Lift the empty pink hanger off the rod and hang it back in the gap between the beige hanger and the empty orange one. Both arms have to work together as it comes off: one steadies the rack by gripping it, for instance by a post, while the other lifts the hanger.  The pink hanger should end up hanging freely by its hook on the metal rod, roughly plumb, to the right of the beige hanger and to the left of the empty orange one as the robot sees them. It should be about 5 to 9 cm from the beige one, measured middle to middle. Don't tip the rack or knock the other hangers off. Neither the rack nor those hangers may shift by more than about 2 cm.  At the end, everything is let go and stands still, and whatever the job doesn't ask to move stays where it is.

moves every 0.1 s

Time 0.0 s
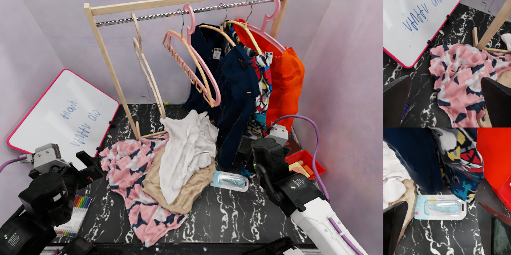C551 R549647337510554583596515478091 L411633325473524593593483532092

R498486502504498500460 L503492504501500501473
R497471503507496500460 L506484508501500502473
R493448506513494500460 L512471515502500503480
R490425510519491500477 L514459521504499504500
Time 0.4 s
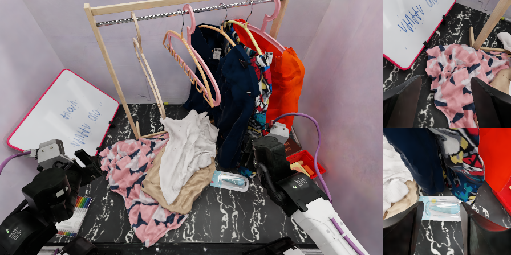C551 R548642338508551585597516481044 L414630328475525594594484529065

R486411513524489501482 L514453524506498505500
R483410513525488500491 L514452525507497505500
R481420513523489500500 L511455523507497504500
R480428514521490500500 L509458521507497503500
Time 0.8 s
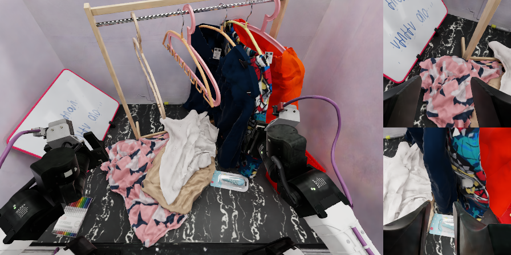C551 R544621341500533594598518493031 L421620335475522594595489528065

R481434515519490500500 L507462519507497503500
R485450512515493500500 L503470513507497502500
R484450512515493500500 L505470514507497502500
R483447513516493500500 L505469515506498502500
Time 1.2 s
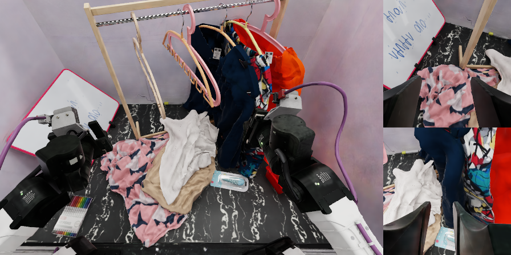C551 R541610345495524597598518501031 L423614340474519595596491528065

R480439516518492501500 L508464518507498502500
R483446513516493501500 L506469515506498502500
R482446513517493501500 L506472515506498502500
R480446513517492501500 L506472515505498502500
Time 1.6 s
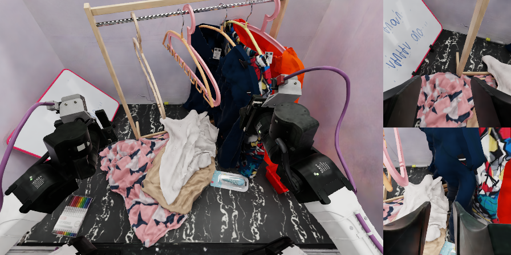C551 R537599349490514599598517508031 L427609345474517595596494528065

R477441517519491501500 L507466518507498502500
R481448513517493501500 L505469514507498501500
R480447514518492502500 L506471515506498501500
R479446515518492502500 L506472516506498502500
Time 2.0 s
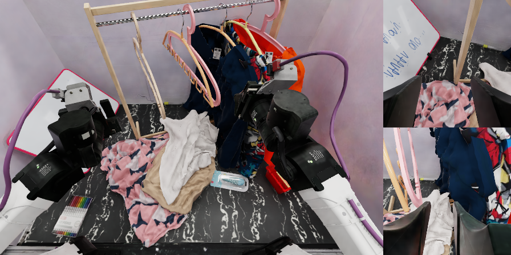C551 R532590355484504599598515515031 L430604350474514595596496527065

R476440519520491502500 L508467520506498502500
R480448515517493502500 L505473515505499501500
R480451516518493501500 L504473516505499501500
R480451518518493501500 L504472516506499501500
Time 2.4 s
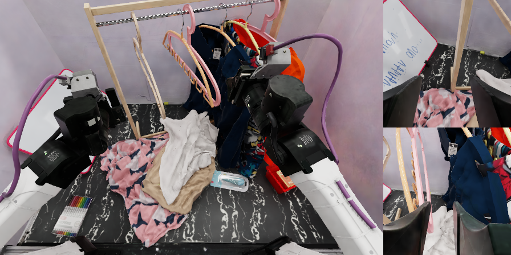C551 R526582362479494598597513522031 L433598355474512596596497527065

R476445522520492502500 L507469521506499502500
R481452517518493502500 L505475518505499502500
R480455518518493502500 L504476519505499502500
R480455519519493501500 L501475520505499502500
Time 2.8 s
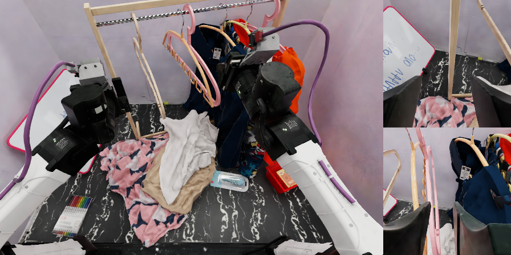C551 R519575370473484595595511529031 L437594361474509596596500527065

R477449525521492502500 L502470524506499502500
R482457519518494502500 L500475520506499501500
R485463518517494501500 L500479519505500501500
R489465516516495501500 L498481517505501501500
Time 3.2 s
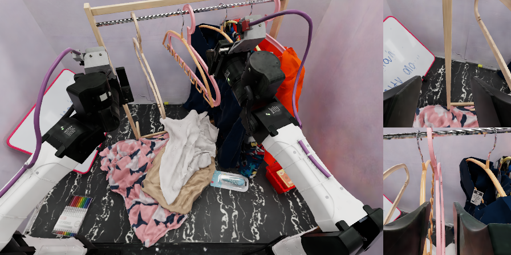C551 R512570379467475591593508536031 L438590367472507596596501528065

R490461515517495502500 L498478518505500501500
R491464514516496502500 L498479517505501501500
R494471509514497501500 L499482513504501500500
R496472506513497501500 L498484511504501500500
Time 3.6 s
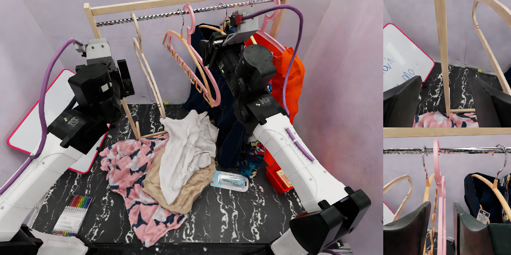C551 R508567385463468587591505540031 L438588372473505596596502527065

R499473504512498501500 L497485509504500500500
R500472504511498502500 L496486508504500500500
R500475504510498502500 L496487508504500500500
R500477504510498501500 L496487508504500500500
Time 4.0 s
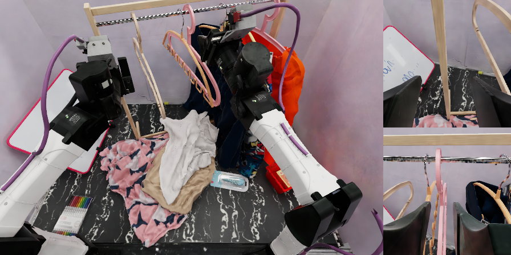C551 R507565387462464585591504542031 L438587374472505596596503527065

R500479504509499501500 L496485508505500499500
R500479503509499501500 L496485508505500499500
R502479500508499501500 L496486506504500499500
R503479497508500501500 L497487504504500499500
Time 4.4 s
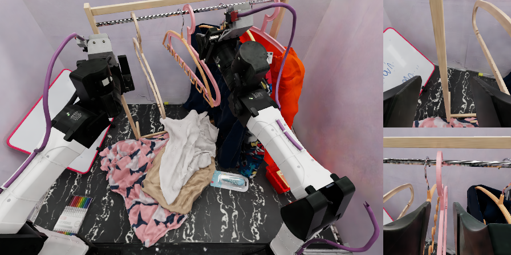C551 R505564390460462584590503544031 L438586375472504596596503528065

R505480496507500501500 L497487503504501499500
R505480496507500501500 L497488502504501499500
R505481496507500501500 L497489502504500499500
R505481496507500501500 L497489502503500499500
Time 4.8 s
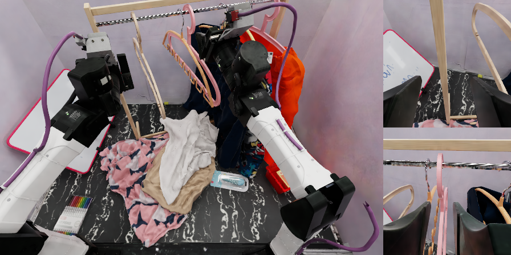C551 R506563389460461583590502544031 L437585376473503596596502527065

R505483497506501501500 L498491501
R503488498504500501500 L499494501
R501495499
R499502501 L501503501
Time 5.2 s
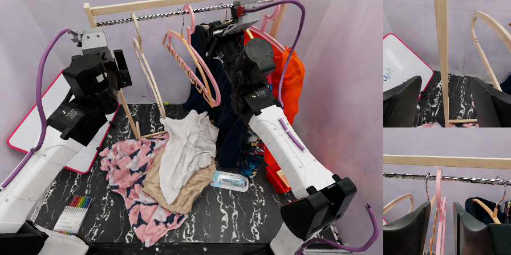C551 R507558388461455580590501544031 L437583376473501596596501527065

R499505502 L501503501
R499506502 L501503500
R499505502 L500502500
R499504501
R499504501
R499504501
R499504501
R499504501
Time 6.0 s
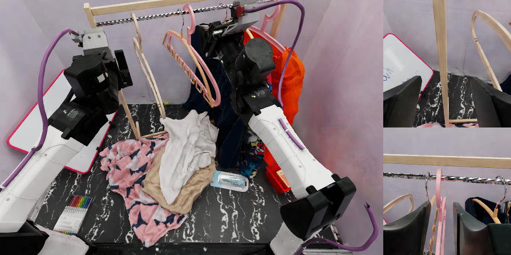C551 R507558388461455581590501544031 L437583376473501596596501527065

R492501509498501499492 L496499509500499500470
R486499515497501499492 L492498516500498500470
R485498515497501499494 L492498517500498500478
R486500516497501499500 L493499517
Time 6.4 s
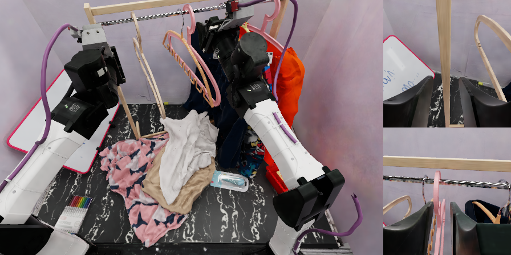C551 R505558393461457581590501544023 L435583380471501596596501529036

R488500511497501499500 L496500514499499501500
R488495509 L496497513
R490495507 L496498512
R491496505 L497500509
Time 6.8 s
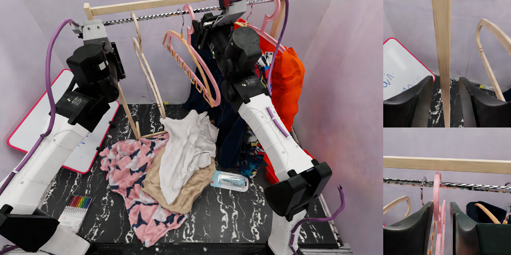C551 R502558398461458582590501543023 L433582385470501595595501530036

R492497504499501499500 L497501508
R493497504 L497500507500499500500
R493496504 L497499508
R493497504499501500500 L497499508
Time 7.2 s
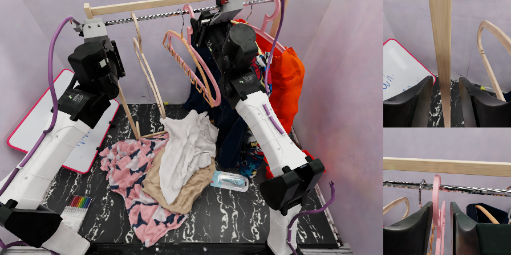C551 R501558400461459582590500543023 L433582387469501595595501531036

R493497503 L498500506
R495498500 L498500503
R496498498
R496497496
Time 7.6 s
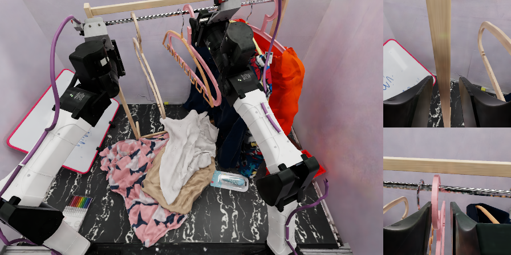C551 R500559402461460583590500543023 L432583388469501595595501531036

R497496495
R497495495
R497495495
R499495496
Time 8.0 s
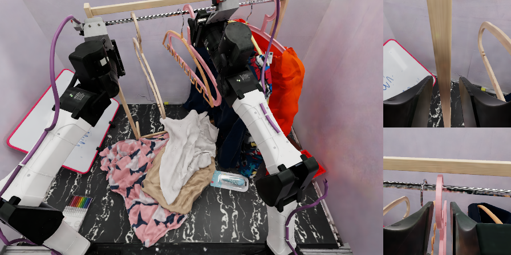C551 R499559401461460583590501543023 L432582388469501595595501531036

R501496498
R501498499
hold
hold
hold
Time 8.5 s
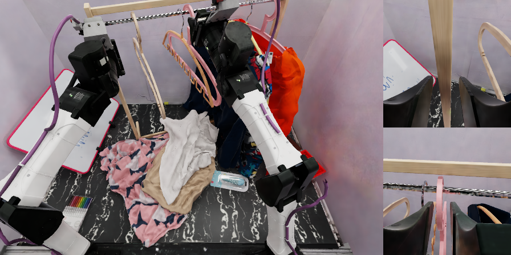C551 R499558401462460583591501542023 L432582388469501595595501531036

R501499499500500500477 L500500500500500500465
R500499499500500500477 L500500500499500500465
R500499499500500500486 L500500500500500500477
R500499499500500500495 L500500500500500501489
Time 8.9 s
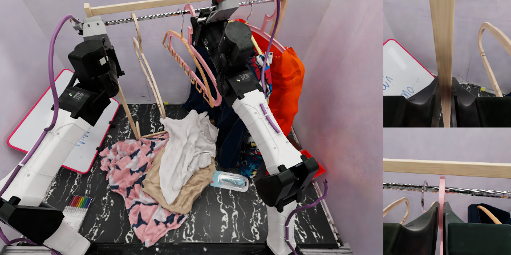C551 R499558401462460583591501542006 L432582388469501595595500531012

R500499499500500500495 L500500500500500501489
R500499499500500500495 L500500500500500501489
R502487492505500503495
R504476485511500505495
R506475482515500507495
R508474479518500509495
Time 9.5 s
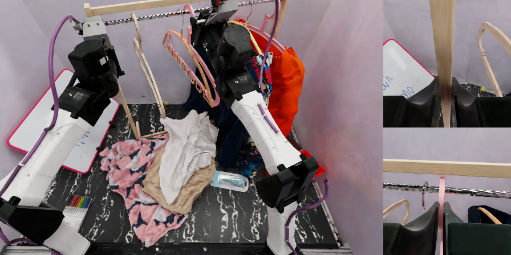C551 R499558401462456582591501542006 L432582388469501595595500531012

R510474477519499510495
R511475476520499510495
R512475476520499510495
R513476475520500510495
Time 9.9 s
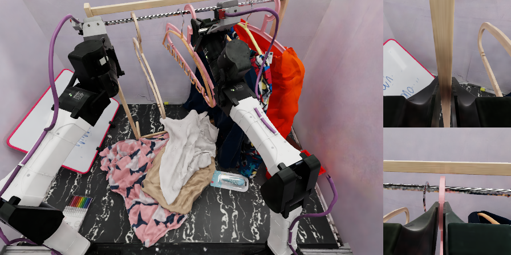C551 R500559399465446576591501542006 L432582388469501595595500531012

R514475474519500509495
R515475473519500509495
R516475472518500508495
R516478472517500508495
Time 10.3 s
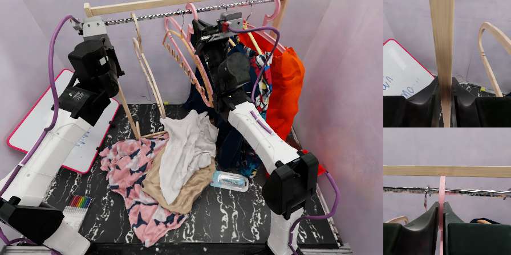C551 R501558396468436569591501542006 L432582388469501595595500531012

R518482469515500507495
R520485466514500507495
R526489458512500506495
R529491451511500505495
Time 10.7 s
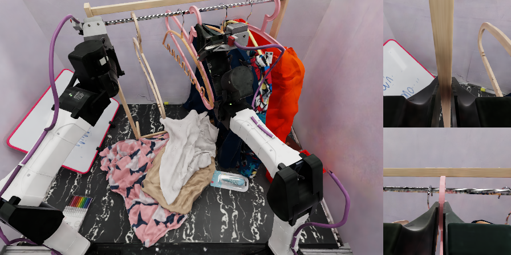C551 R504560390470430565590501543006 L432582388469501595595501531012

R525488458510500504495
R526485454510499505495
R527487453509499504495
R528499453506499503495
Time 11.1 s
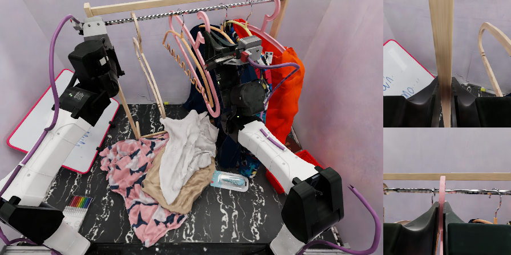C551 R509559379472427562590501543006 L432582388469501595595501531012

R530498451504500502495
R531494449504500502495
R530494451503500502495
R529494452
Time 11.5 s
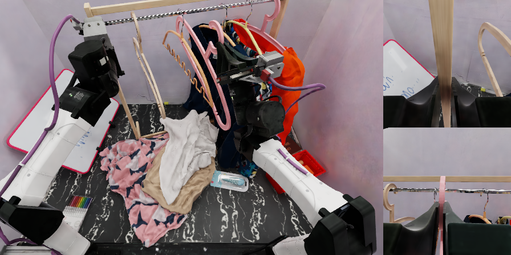C551 R517558364473425560591501542006 L432582388469501595595501531012

R528497455501499501495
R526501459
R518505474
R515504476497499498495
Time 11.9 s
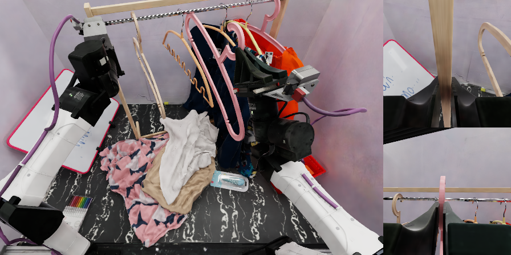C551 R525553350475422557591501541006 L432582388469501595595501531012

R513504478495498498495
R515504474494498497495
R517494469495498498495
R516488470496498498495
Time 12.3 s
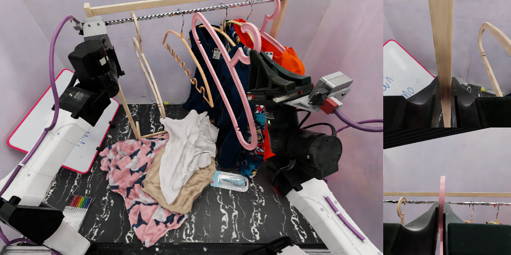C551 R530549339475422557591501541006 L432582388469501595595501531012

R513487475495498498495
R509484480495498498495
R506480480497498498495
R506477478498498499495
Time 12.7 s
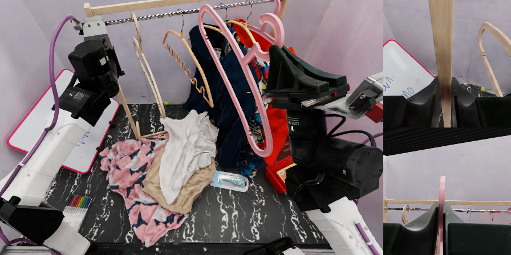C551 R535541329475421556591501541006 L432582388469501595595501531012

R503485486498498499495
R489490485498499499495
R476494485498501500495
R468494484499503500495
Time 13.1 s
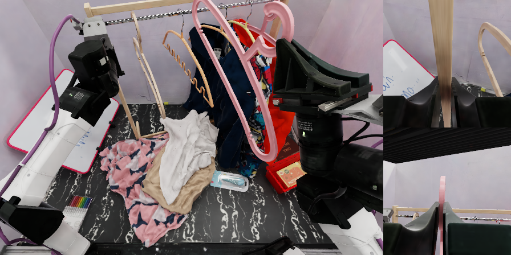C551 R530534320473420554589501546006 L432582388469501595595501531012

R467497487499508500495
R470500493499514501495
R473503499499514501495
R473513509498514500495
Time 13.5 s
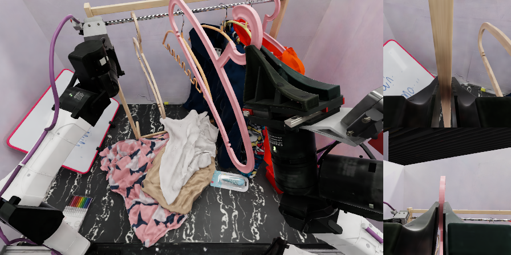C551 R517534315475421555589502545006 L432582388469501595595501531012

R478520516499512500495
R479525517500509501495
R485521510501505502495
R481526515500503500495
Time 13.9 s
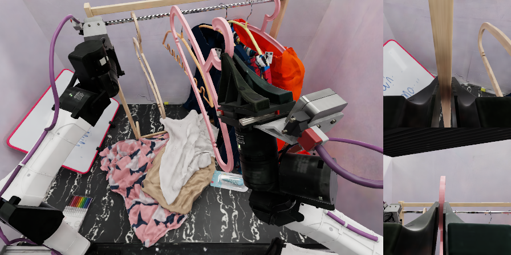C551 R511540320480422559593503536006 L432582388469501595595501531012

R480530520499501499495
R478535525
R478533523499499498495
R478530529499498498495
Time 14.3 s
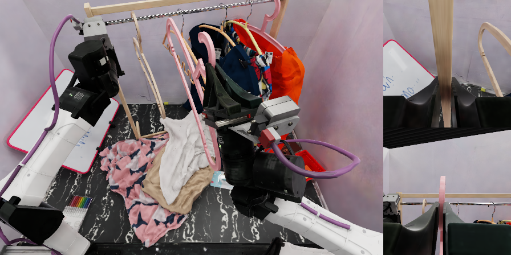C551 R506548326479423561594502534006 L432582388469501595595501531012

R480526532499496498495
R480525536500495499495
R480523530500495498495
R476519531501493498495
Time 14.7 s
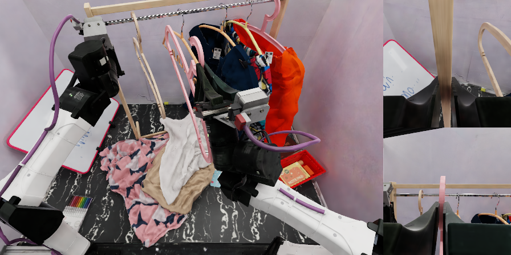C551 R502555337479426563594502533006 L432582388469501595595501531012

R476514532501493499495
R478509537502493500495
R482504531502494500495
R482500530502494500495
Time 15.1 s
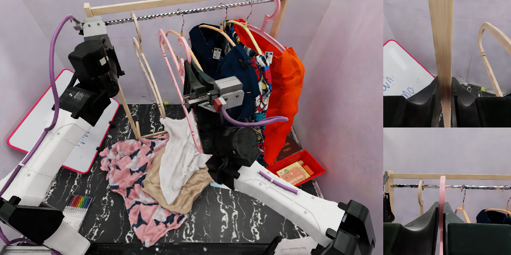C551 R495560349476428565594500535006 L432582388469501595595501531012

R483497530502494501495
R480496536502494501495
R482501532500495499495
R480505535499495498495
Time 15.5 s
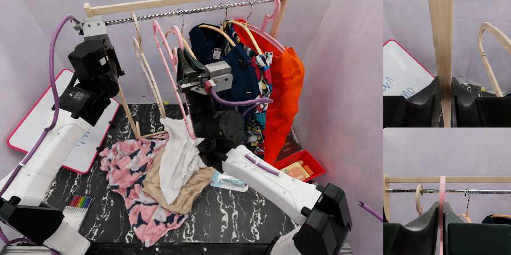C551 R491558359476427563593501537006 L432582388469501595595501531012

R479505536498495497495
R479502539499496498495
R481506536498496497495
R482509533497496497495
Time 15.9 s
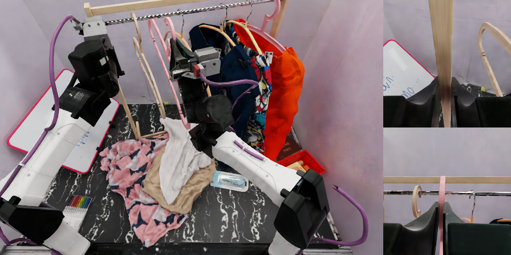C551 R486558369475427564593501537006 L432582388469501595595501531012

R484507529498496497495
R488502525499497498495
R490502522500497499495
R491505519499497498495
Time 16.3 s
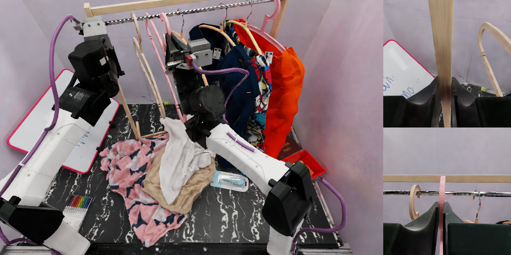C551 R483557375475427564593501538006 L432582388469501595595501531012

R492505517499497498495
R493505516499497498495
R494504515499497499495
R494505515
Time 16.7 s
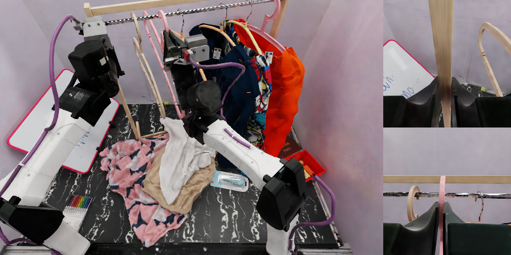C551 R482557378475428564592502538006 L432582388469501595595501531012

R494506515
R495507513
R496507510
R497506508
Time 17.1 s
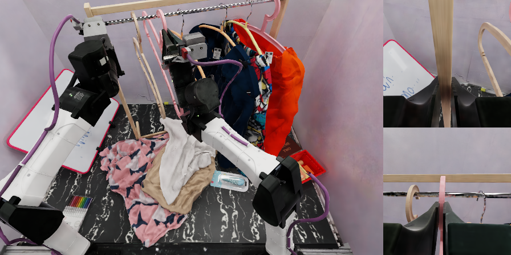C551 R481557380474428565592502539006 L432582388469501595595501531012

R498505506
R498505506
R498505506
R498505506
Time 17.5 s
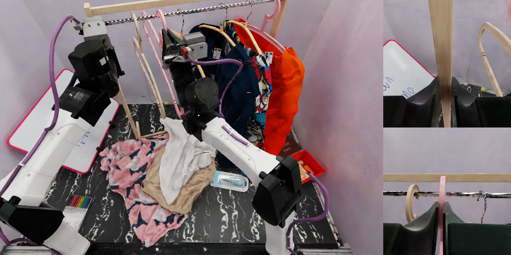C551 R481557381473428564592501540006 L432582388469501595595501531012

R499504504
R499502502
hold
hold
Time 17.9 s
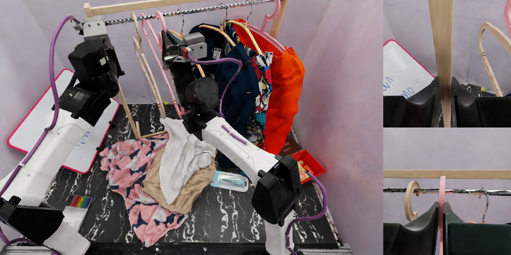C551 R480559382472429564591501541006 L432582388469501595595501531012

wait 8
R500503508
R498507517
R496513522
R492519524
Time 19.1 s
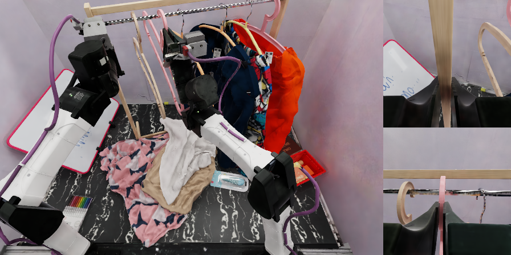C551 R480559386473428564592501540006 L432582388469501595595501531012

R489522520498499498495
R488521519497499498495
R488523520495499497495
R487524522494500496495
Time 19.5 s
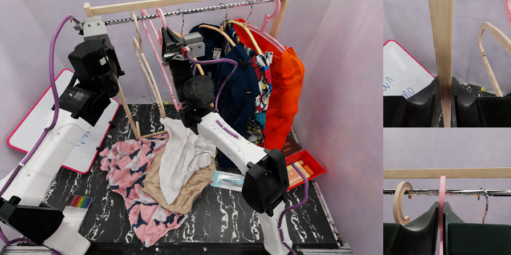C551 R479559388474425561592502540006 L432582388469501595595501531012

R487526522492500495495
R486527523491500494495
R486528522489500493495
R486528523488500493495
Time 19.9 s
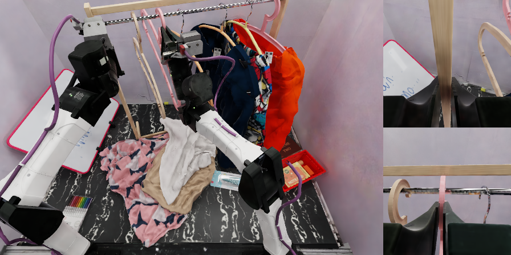C551 R478560391474427563592501540006 L432582388469501595595501531012

R486529523486500492495
R485530523484500491495
R487528521482500490495
R487527520479500489495
